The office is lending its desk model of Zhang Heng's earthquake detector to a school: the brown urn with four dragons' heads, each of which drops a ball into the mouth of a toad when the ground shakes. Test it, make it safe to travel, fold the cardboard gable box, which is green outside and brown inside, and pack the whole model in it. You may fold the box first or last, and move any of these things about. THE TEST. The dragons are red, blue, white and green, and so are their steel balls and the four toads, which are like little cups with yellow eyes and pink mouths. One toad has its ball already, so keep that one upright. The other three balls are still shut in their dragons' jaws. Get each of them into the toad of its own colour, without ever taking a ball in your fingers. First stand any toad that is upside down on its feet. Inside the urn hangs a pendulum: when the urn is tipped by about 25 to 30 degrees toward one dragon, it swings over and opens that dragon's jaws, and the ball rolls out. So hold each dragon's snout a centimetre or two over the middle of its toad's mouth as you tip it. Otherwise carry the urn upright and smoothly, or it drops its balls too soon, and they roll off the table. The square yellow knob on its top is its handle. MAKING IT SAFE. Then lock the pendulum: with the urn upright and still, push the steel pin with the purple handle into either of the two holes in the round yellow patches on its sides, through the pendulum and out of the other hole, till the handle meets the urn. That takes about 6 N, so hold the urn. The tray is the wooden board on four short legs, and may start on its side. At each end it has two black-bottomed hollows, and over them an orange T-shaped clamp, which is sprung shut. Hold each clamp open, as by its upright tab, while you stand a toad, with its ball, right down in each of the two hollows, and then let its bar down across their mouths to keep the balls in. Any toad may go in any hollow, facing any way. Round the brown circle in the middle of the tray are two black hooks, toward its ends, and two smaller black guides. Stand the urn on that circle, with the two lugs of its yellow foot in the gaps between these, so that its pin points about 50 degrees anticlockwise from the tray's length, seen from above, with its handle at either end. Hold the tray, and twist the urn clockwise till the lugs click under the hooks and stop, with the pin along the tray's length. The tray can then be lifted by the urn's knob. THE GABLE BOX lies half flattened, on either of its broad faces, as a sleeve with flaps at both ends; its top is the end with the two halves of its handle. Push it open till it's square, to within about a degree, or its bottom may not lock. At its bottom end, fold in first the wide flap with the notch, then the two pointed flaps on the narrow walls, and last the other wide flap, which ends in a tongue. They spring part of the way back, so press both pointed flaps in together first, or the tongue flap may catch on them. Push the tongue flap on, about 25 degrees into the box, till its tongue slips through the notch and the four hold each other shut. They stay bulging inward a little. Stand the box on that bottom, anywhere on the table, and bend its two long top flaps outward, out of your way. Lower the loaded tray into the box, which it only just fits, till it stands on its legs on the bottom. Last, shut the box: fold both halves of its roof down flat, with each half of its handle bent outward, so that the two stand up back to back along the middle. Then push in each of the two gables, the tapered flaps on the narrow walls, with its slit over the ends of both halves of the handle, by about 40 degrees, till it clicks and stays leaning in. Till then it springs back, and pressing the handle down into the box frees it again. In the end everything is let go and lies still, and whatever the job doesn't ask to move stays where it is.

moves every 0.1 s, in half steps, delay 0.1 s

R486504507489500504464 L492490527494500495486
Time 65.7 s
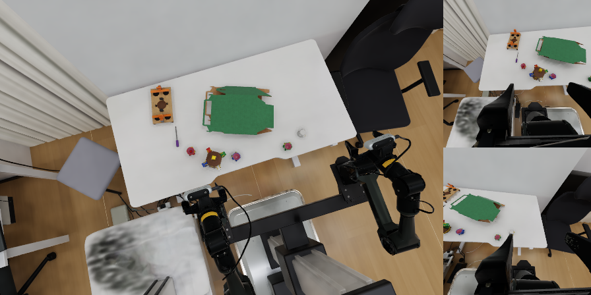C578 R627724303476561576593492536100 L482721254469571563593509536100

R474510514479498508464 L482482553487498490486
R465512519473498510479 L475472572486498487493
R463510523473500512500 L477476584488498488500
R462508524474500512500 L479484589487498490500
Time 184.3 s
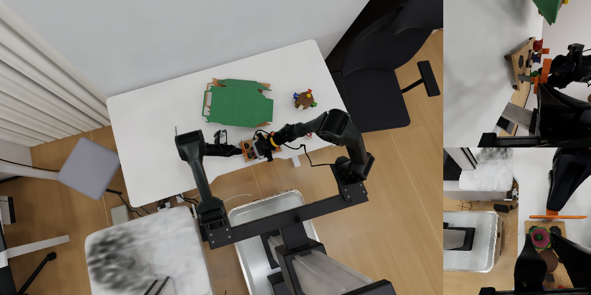C578 R542799301449582474464507593040 L522794306588548505548412504000

R483514499
R487518499
R488518497
R488512497
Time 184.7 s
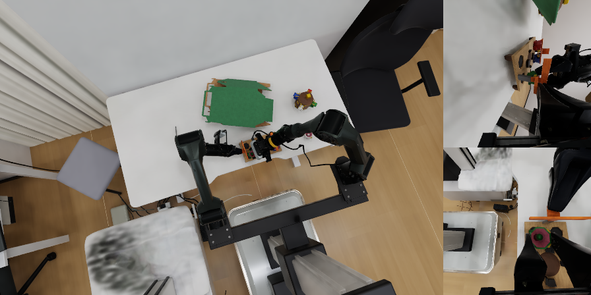C578 R541801301449582474465508593040 L522794306588548505548412504000

R487506499
R487502499
R486502498
R490502498
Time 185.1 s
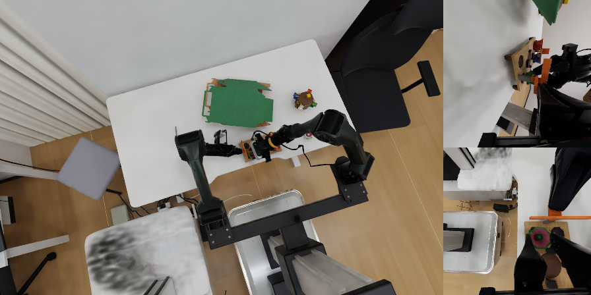C578 R541802301449582474465508593040 L522794306588548505548412504000

R495502497
hold
hold
hold
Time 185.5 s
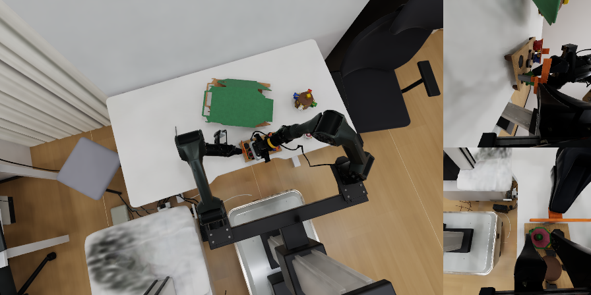C578 R540802301449582474465507593040 L522794306588548505548412504000

hold
R494500499
R490500498
R492500498
hold
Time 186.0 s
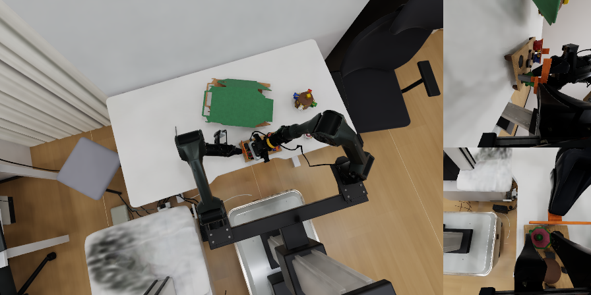C578 R539802301448582474464507593040 L522794306588548505548412504000

R503504499
R504508500
R504512500
R502512501
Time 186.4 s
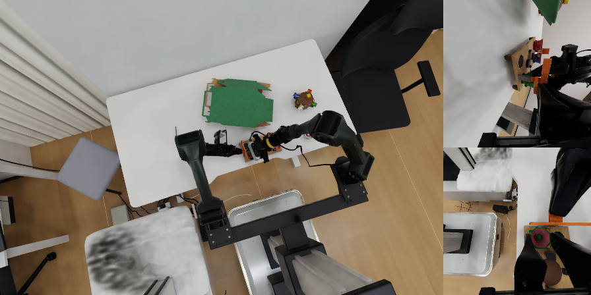C578 R539803300449582474464507593040 L522794306588548505548412504000

R500508500
hold
hold
hold
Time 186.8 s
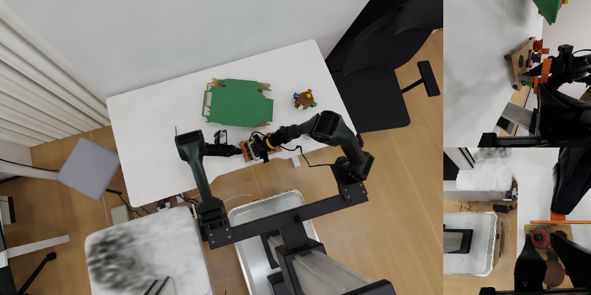C578 R539804300449582474465508593040 L522794306588548505548412504000

hold
R500500500500500500514
R500500500500500500506
hold
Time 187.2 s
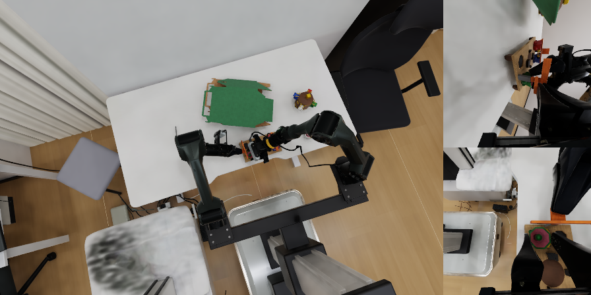C578 R539804300449582474465507593046 L522794306588548505548412504000

hold
hold
hold
hold
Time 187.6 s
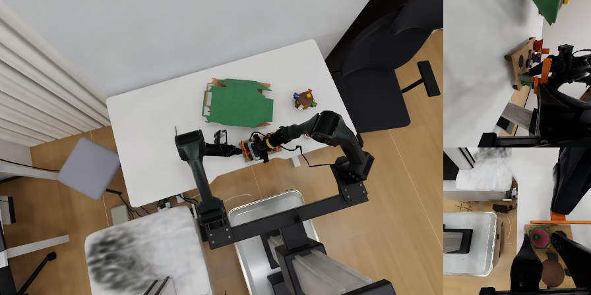C578 R539804300449582474465507593046 L522794306588548505548412504000

R522470510
R542440519501502498500
R559436525503512493513
R569446532507524490512
R574466534509536484506
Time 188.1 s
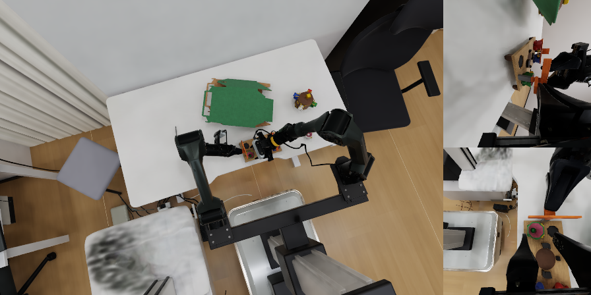C578 R544796302449583476466507594055 L522794306588548505548412504000

R577478538511542481500
R577482542512546479500
R580482541513546477500
R581482539510544478500
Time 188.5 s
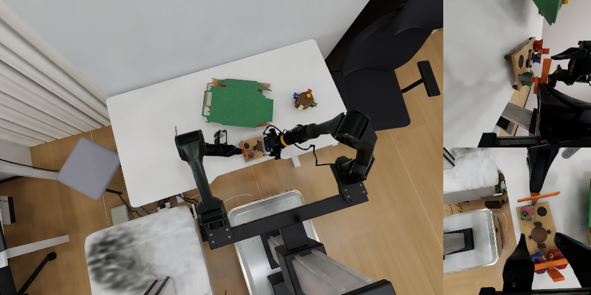C578 R555792307454588491488504599058 L522794306588548505548412504000

R582484538510546478500
R581486535506546478500
R582488533504546478500
R579490530502546477500
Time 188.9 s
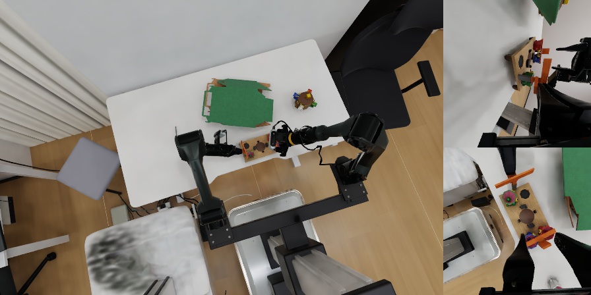C578 R566789312463593506513499599058 L522794306588548505548412504000

R579492530499546478500
R577496529497550479500
R578498527494550480500
R576502526490548478500
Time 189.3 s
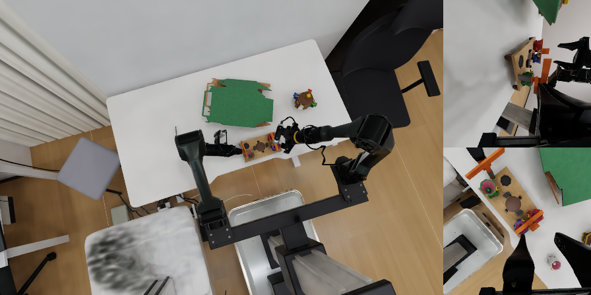C578 R576788316476596514537496593058 L522794306588548505548412504000

R573504523490546480500
R565504521489546482500
R558504522488546483500
R556506521487546485500
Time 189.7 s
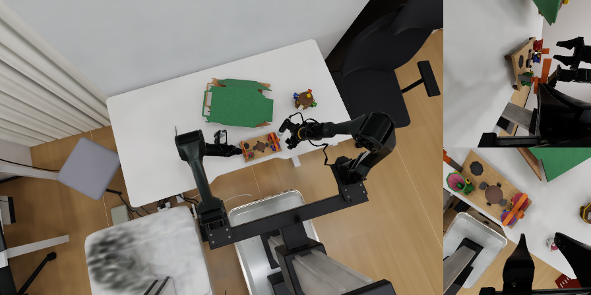C578 R586788319489599513558496581058 L522794306588548505548412504000

R557512520485546484500
R557516515483546485500
R556516513481546485500
R554514512480546486500
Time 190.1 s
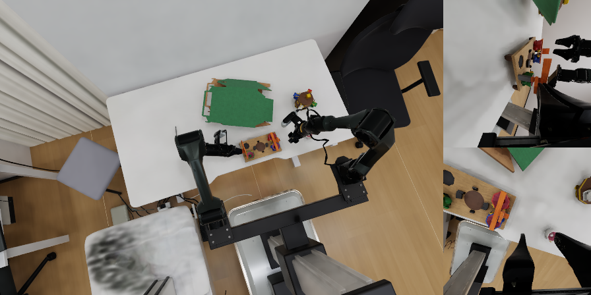C578 R592789322498600507577497564058 L522794306588548505548412504000

R552514511479546488500
R550514510478546490500
R548514507477546492500
R546514506479544493500
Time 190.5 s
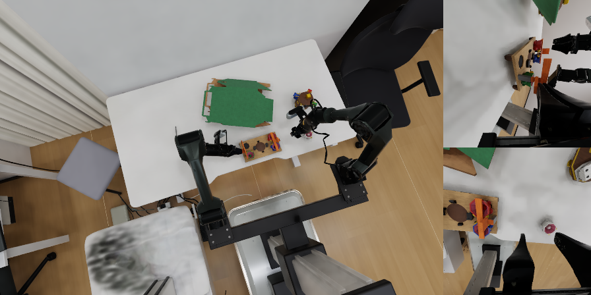C578 R597791325503600497591498542058 L522794306588548505548412504000

R544514505478544494500
R544514505478544496500
R542512504478546496500
R541512501477546498500
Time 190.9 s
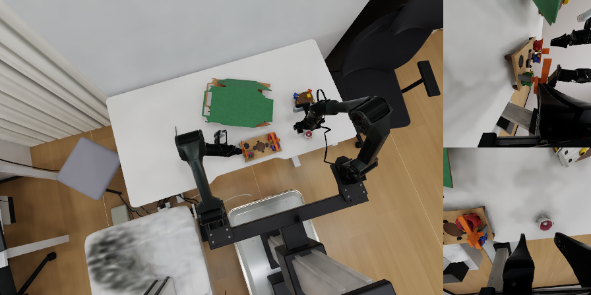C578 R602793328503599487598500519058 L522794306588548505548412504000

R539510501476544500500
R530508496482530501500
R526506496484528501500
R524506496484526501500
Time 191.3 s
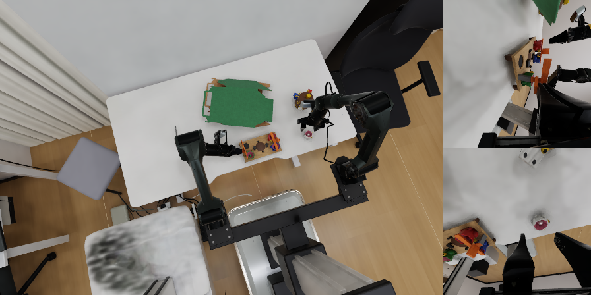C578 R606795330498597478600501497058 L522794306588548505548412504000

R523506497484528501500
R518502495487520500500
R517502492488518501500
R519502493487520500500
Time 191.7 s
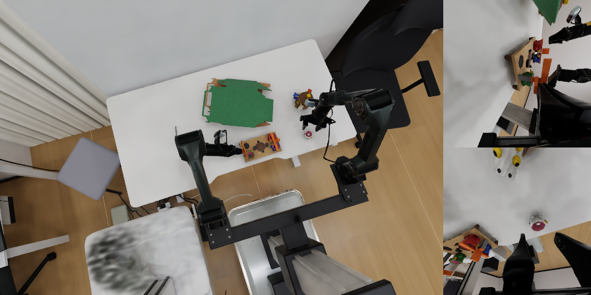C578 R608795331494596473599502484058 L522794306588548505548412504000

R520504494486522502500
R520504494486524502500
R515502491488516501500
R509500491491508500500
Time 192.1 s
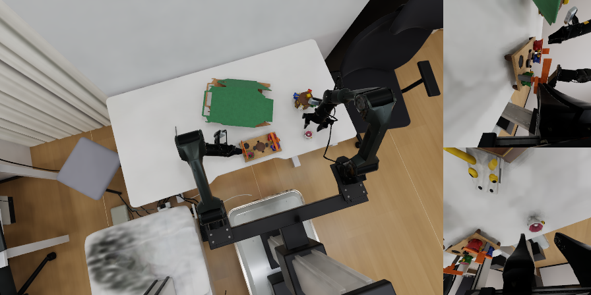C578 R610796332489595470596502473058 L522794306588548505548412504000

R505498489493504501500
R505498489494502499500
R505498489494502499500
R505498489494502499500
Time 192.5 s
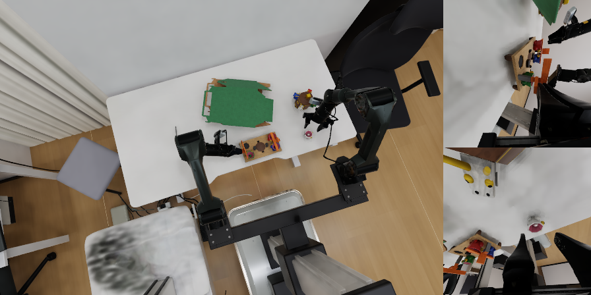C578 R610796332488594469596503471058 L522794306588548505548412504000

R506498492
R504500495
hold
hold
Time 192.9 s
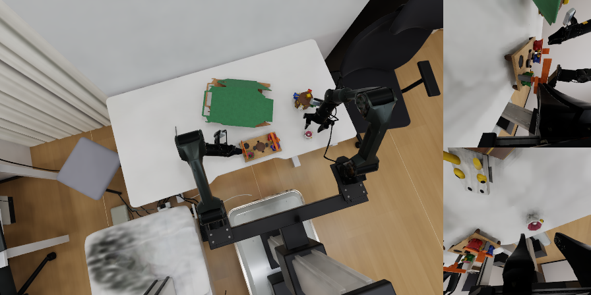C578 R611796331488594467596502471058 L522794306588548505548412504000

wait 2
R500528491500502500500
R499550484500504500500
R499556484
R496550485502504501500
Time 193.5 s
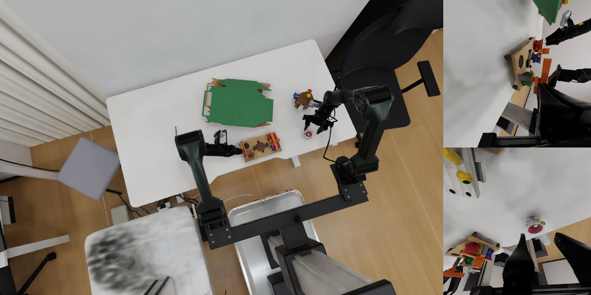C578 R611800330488593466595501469058 L522794306588548505548412504000

R496542485
R496530489
R497516492
R498508495
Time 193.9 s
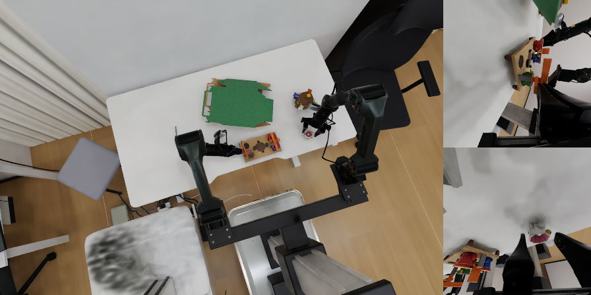C578 R611806329487593467594502466058 L522794306588548505548412504000

R498504495503498499475
R498504495503496499475
R499502493501498498488
R499502493500498500494
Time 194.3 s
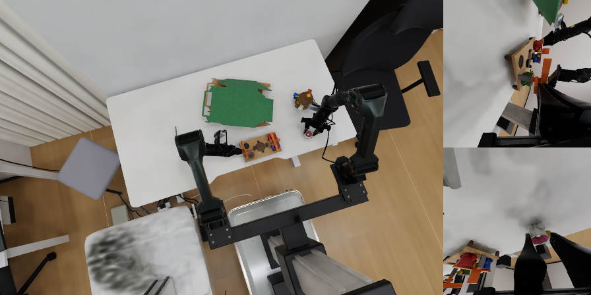C578 R611807329487594468594502466040 L522794306588548505548412504000

R498502495500498500494
R498502495500498500494
R498502495501498498504
R500502496
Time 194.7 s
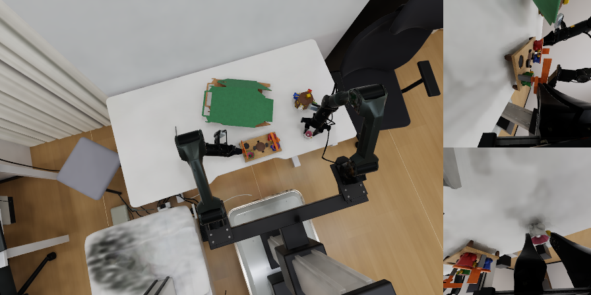C578 R611807329487594467594502466040 L522794306588548505548412504000

R500478496
R500452496
R500456496
R499470497
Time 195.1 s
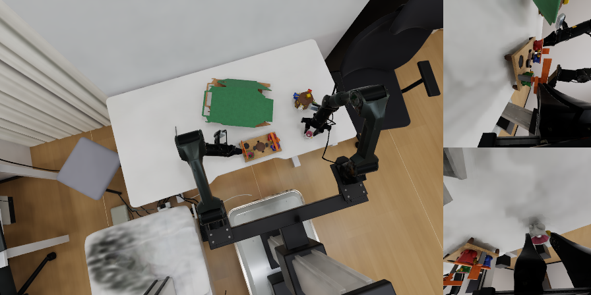C578 R610804329487594468594502467040 L522794306588548505548412504000

R500486496
R500490496
R499490497
R499490497
